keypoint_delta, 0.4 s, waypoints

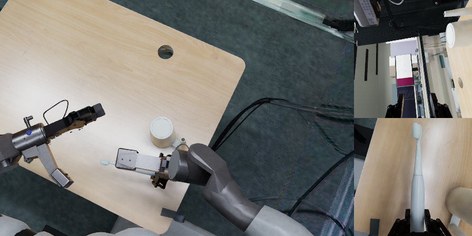R -57 1152 206, -34 93 12, 19 -5 98, 24. L -198 1029 339, 91 0 42, -4 99 9, 47. Camera 1227, 0 95 30, 100 0 0

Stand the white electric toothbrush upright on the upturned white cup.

R547476502422434582417430533 L500500500500504501500495500
